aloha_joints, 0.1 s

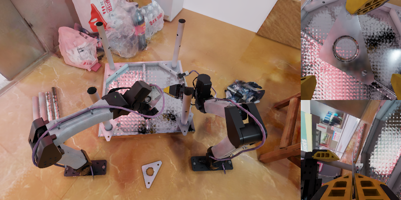R joints 11 90 38 39 -67 56, 320 -95 208, 20 98 -8, 36 -15 -92, 2. L joints -55 85 73 -38 -11 7, 254 -3 218, 51 -41 -75, -79 -58 -22, 94. Camera -145 4 900, 51 -2 -86, -4 -100 0
[-0.967, 1.492, 1.272, -0.658, -0.186, 0.114, 0.99, 0.187, 1.576, 0.670, 0.688, -1.169, 0.975, 0.02]

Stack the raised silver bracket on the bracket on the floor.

[-0.950, 1.522, 1.297, -0.605, -0.213, 0.045, 1.00, 0.188, 1.556, 0.672, 0.668, -1.154, 0.972, 0.00]
